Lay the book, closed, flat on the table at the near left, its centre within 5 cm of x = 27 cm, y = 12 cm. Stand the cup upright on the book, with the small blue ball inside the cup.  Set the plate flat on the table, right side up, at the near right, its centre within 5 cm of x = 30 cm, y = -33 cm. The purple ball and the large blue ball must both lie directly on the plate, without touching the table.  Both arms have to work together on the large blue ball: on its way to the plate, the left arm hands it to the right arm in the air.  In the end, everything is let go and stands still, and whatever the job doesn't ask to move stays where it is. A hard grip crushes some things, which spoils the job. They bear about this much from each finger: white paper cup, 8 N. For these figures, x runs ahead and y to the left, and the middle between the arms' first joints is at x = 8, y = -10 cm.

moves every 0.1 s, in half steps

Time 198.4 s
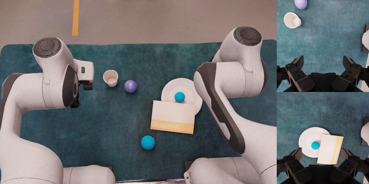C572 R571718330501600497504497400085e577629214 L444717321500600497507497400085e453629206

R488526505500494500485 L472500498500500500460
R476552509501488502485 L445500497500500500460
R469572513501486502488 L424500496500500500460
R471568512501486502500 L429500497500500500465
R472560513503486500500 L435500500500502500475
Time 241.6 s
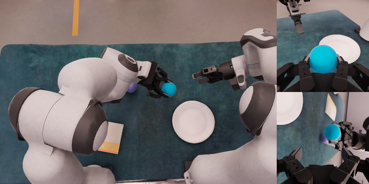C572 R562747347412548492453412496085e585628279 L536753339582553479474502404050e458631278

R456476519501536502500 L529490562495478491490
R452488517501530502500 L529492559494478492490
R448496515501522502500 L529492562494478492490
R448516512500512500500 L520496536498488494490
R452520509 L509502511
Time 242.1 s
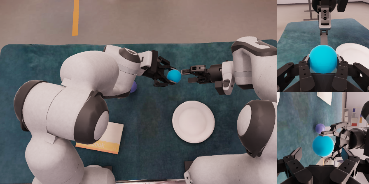C572 R549746350412547509453412505085e581624270 L542750352588546490488500401050e457634284

R461518509 L502504496
R481510508
R485508507
R485508507
R480512507
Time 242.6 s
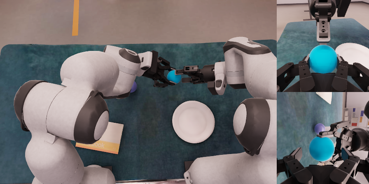C572 R544749351412547509453412505085e580625273 L542751351588546490488500401050e457634284

R481512505
R487508506
R487506506
R485508504
R484508506
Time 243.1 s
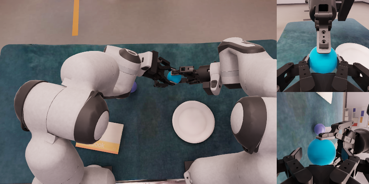C572 R540751351412547509453412505085e579626275 L542751351588546490488500401050e458634284

R491506505
R497502505
R501500504
R501500504
R501500504
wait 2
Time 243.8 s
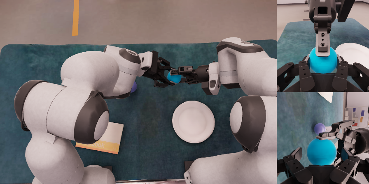C572 R540751352412547510453412505085e578626275 L542751351588546490488500401050e458634284

hold
hold
hold
hold
R500500500500502500460
R498500501500502500460
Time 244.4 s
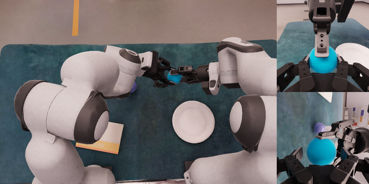C572 R539751352412547510454412505082e578626275 L542751351588546490488500401050e458634284

R499502498500500500460
R499502498500500500460
R500500500500500500460
R499498498500500500460
R497498500500500500460
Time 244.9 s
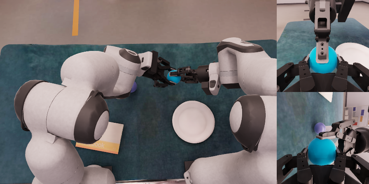C572 R540751352412547510453412505049e578626276 L542751351588547490489500401050e458634284

R497498500500500500460
R497498500500500500460
R499500498 L502498499500500500536
L502498499500500500536
L500498500500500500536
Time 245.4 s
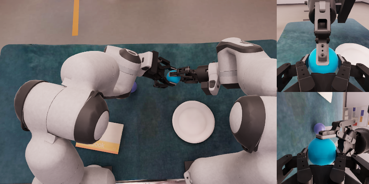C572 R539751352412547510454412505049e578626275 L542751351588546490488500401062e457634283

R504500502 L497500503498500501528
R507500502 L468488506500498503518
R506498500 L445476507501500502509
R513496497 L429464505
R523492494499498498490 L432468502
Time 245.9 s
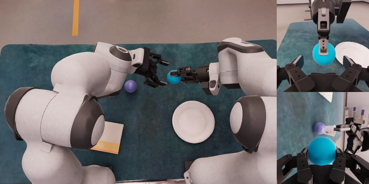C572 R541751352412547510453412505049e579626274 L532745353588547491489501401085e455631279

R535500470490492488490 L436480504
R537512451483486480490 L434486503500500503500
R536520441479482475490 L429492502
R538522442479482475490 L429492502498502504500
R542524441480482473490 L432498502
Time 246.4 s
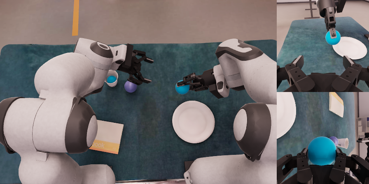C572 R550755339423563491437423511049e579624270 L515742354587549490489500401085e451629275

R541522443480484473490 L431502505498502504500
R541522440480482473490 L433508504500500503500
R539522441480482473490 L433512504501500504500
R539522441480482473490 L433516504
R539522441480482473490 L431520505500502503500
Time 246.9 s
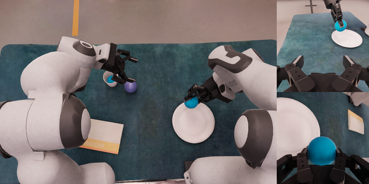C572 R559760325440574469420441512049e579623266 L499744356585551491489500401085e447629275

R541522443480484473490 L431522508
R539522444480484473490 L433522507500502503500
R538522442479482475490 L434522506
R539522441479482475490 L436522504501500504500
R534528450482486479490 L435524507
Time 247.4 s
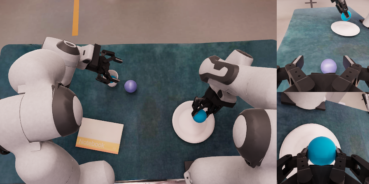C572 R569766310465578448407463507049e578624267 L482750358584553491489500401085e442632279

R529532457486488480490 L437528506500502503500
R516542469491492486490 L437532506500502503500
R506550476495494491490 L437534506
R501550486 L446530504500500503500
R498544491 L454526504
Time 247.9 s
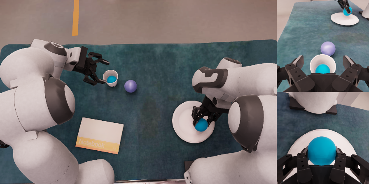C572 R572777301477576440404473503049e578626277 L465758359583556491490500401085e436636285

R496534495 L464522504
R497520497 L480512501
R500508500 L482512500500502503500
L483512501
L478514502
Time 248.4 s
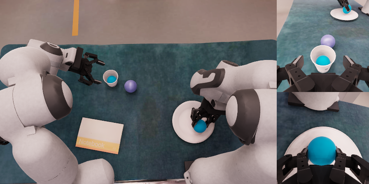C572 R572781301477577440404473503049e578628280 L460761360582557491489500401085e434638287

L483514501
L486510499
L487508500
L484508500
L484510500
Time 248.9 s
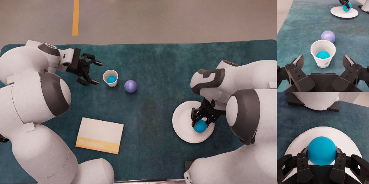C572 R572780301477577440404473503049e578628280 L456764360582557491489500401085e433640289

L489506499
L496502498
hold
hold
hold
R500500500500500500536 L512528498
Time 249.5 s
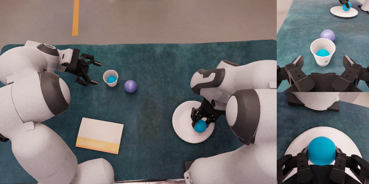C572 R572780301477577440404473503049e578628280 L456765360582557490489500401085e432641290

R500500500500500500536 L522552498
R503476510500500500536 L531566497
R507456518500500500529 L528550500
R508448519500500500520 L520530502
R506472508500500500511 L510516502
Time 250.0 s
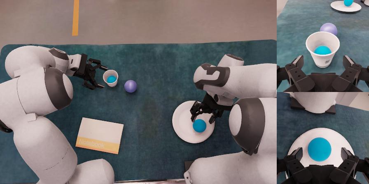C572 R573773304476577441404472503083e578626275 L462775359582557490488499401085e432645295

R505486503 L513516500
R508484506 L516512500
R508478509 L520514499
R506480508 L517514499
R505486503 L510510499
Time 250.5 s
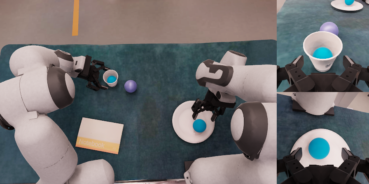C572 R574769306476577440404472503085e578625271 L466779359582557490488499401085e433646297

R505488503 L508508501
R505486503 L510510499
R505486503 L513512500
R505490503 L510510499
R504494502 L503504500
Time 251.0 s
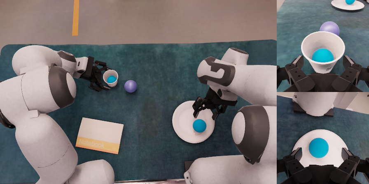C572 R574766307476577440404472503085e578624269 L468780359582557490488499401085e433647298

hold
hold
hold
hold
hold
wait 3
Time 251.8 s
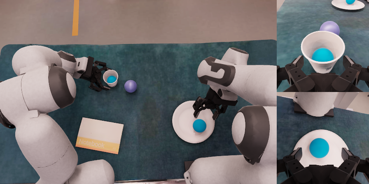C572 R574766307476577440404473503085e578624269 L468781359582557490489500401085e433647298

L500500500501500502481
L500498500501500502481
L500498500500500500484
L500498500500500500494
hold
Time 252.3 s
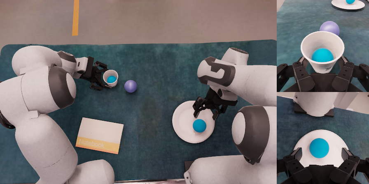C572 R574766307476577440404473503085e578624269 L468780359581557491489500401066e433647297

hold
L498486501
L500472503
L500460500
L502462496
L500454494
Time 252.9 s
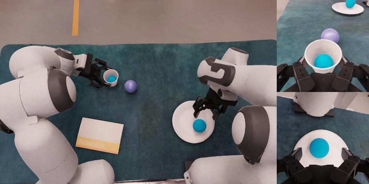C572 R574766307476577440404473503085e578624269 L468773359581557491489500401066e435642293

L499440496
L497428497
L498428494
L498462494
L498490494
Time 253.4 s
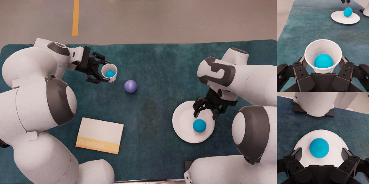C572 R574766307476577440404473503085e578624269 L468758359581557491489501401066e437635284

L499508496
L499504498
hold
hold
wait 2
R475500513506490500500 L497492471500510500500
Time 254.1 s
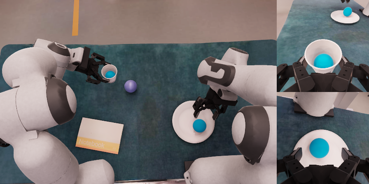C572 R574766307476577440404473503085e578624269 L468759359581557491489500401066e437636285

R449500527513480503500 L491482445500520500500
R429498533515474503500 L486476431500524500500
R433498532514476504500 L483478433500524500500
R442498533515478506500 L488486432499524498500
R439498533515478506500 L489488434500524500500
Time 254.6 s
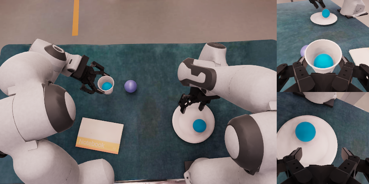C572 R559765316487584448407471477085e573624268 L465755341577557472466500406066e438632279

R435498531514476504500 L488492432500524500500
R436500533514476504500 L488492432500524500500
R437500534514478504500 L488498432500524500500
R439502533514478504500 L486500431500524500500
R438500531514476504500 L488502429500524500500
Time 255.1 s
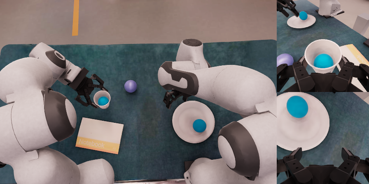C572 R543765324495591458416473453085e569624268 L462754324569557456446500416066e440629274

R437500534514476504500 L488502432500524500500
R439500533514476504500 L486506433500524500500
R439502533514476504500 L488508432500524500500
R439502533514476504500 L489514434502522499500
R439502533514476504500 L490518435502522499500
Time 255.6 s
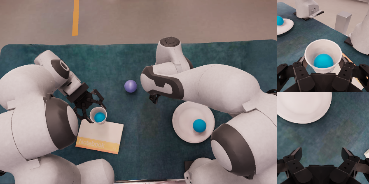C572 R527764332500595470430479432085e565625271 L458756306558557442429500429066e442627270

R440500534514476504500 L488526439500524500500
R439500533514476504500 L488530439501524502500
R437500534514478504500 L492536450501520502500
R437502534514478501500 L492540457500516500500
R439502533514476501500 L494546474500512500500
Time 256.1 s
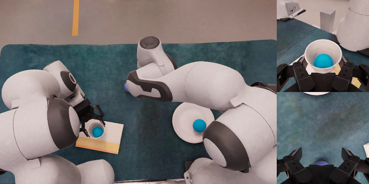C572 R511764341502599484447487416085e561627275 L456764292546557432418499443066e442628271

R439502533514476504500 L497552487500508500500
R443502532514478504500 L499552496
R455502527510482502500 L500544500
R463502521508486501500 L501534504
R479502512504492502500 L501518504
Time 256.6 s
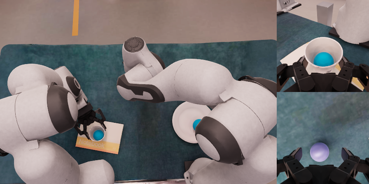C572 R498764347501600494462495407085e557629279 L455775291545557431416499445066e439632280

R483502511503494500500 L501506502
R482502510503492500500
R477502514506492500500
R482504507504494502500
R488504507503496500500
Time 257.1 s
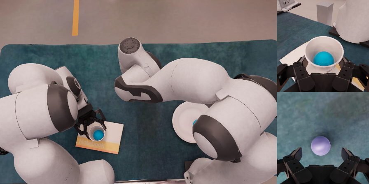C572 R494764349500600498468498405085e556630280 L455776291545557431416499445066e439632280

R488502507503496500500
R484502508503494500500
R485502507
R491504505
R497502503
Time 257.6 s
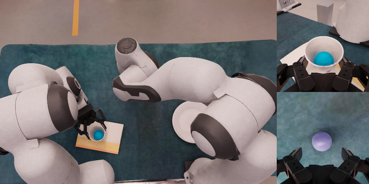C572 R492764351500600500471500404085e555631281 L455776291545557431416499445066e439632280

hold
hold
hold
R500526500 L500500500500500500519
R501552502 L498500501500500500519
R500570503 L485484523500500500516
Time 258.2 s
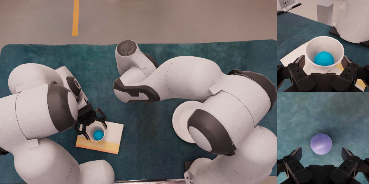C572 R492770351500600499471499404085e554633284 L455775292545557432417500445082e439632280

R498566504 L472470542500500500506
R497554503 L467450548
R497552503 L471444537
R500538503 L483460517
R498516504 L486462512
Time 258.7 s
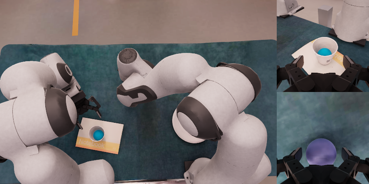C572 R492783351500600499471499404085e550639292 L449764301545557432417500445085e439630276

R498498504 L491462508
R500496500 L489456512
L491470508
L494482500
L497484497
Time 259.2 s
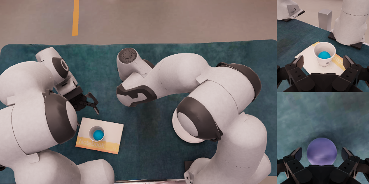C572 R492783351500600499471499404085e550639292 L448757303545557432417500445085e440628273

L496478498
L496480498
L496486498
L497488497
L496486498
